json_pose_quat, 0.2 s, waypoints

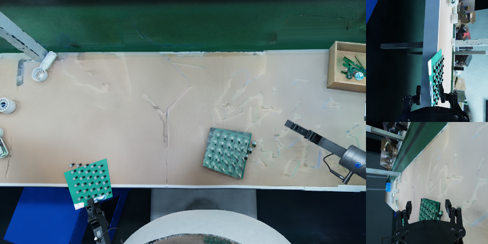R 295 -250 105, 58 72 -38, 3 -48 -88, 69. L 77 331 4, 82 43 -37, 36 12 93, 36. Camera 162 1 853, 20 7 -98, 0 -100 -7
{"right": {"position": [0.295, -0.250, 0.105], "rotation": [0.488, -0.818, 0.143, -0.268], "gripper": 0.069}, "left": {"position": [0.077, 0.331, 0.004], "rotation": [0.275, 0.452, 0.694, 0.487], "gripper": 0.036}}

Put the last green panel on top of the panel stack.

{"right": {"gripper": 0.070}, "left": {"position": [0.089, 0.336, 0.005], "rotation": [0.277, 0.451, 0.693, 0.490], "gripper": 0.030}}
